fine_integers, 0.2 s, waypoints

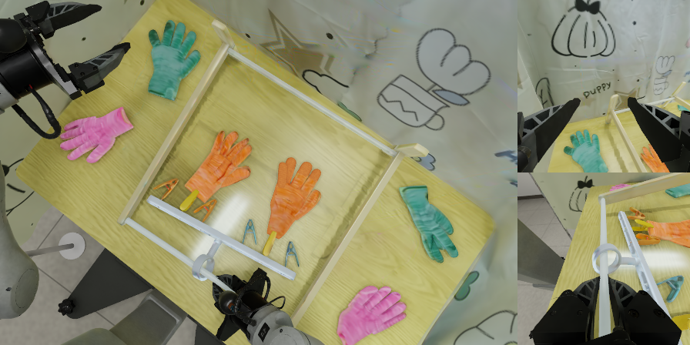R 205 -60 46, -12 68 -73, 99 6 -10, 14. L 464 305 309, 93 -25 -26, -25 -97 3, 82. Camera 382 -48 783, 9 7 -99, 60 -80 -1
20458,-6005,4608,-17286,-17583,-5743,1353,46368,30546,30935,23478,-2764,17895,8220

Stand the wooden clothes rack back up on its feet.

21224,-5642,10514,-17192,-16951,-4772,0,46368,30546,30935,23478,-2764,17895,8220
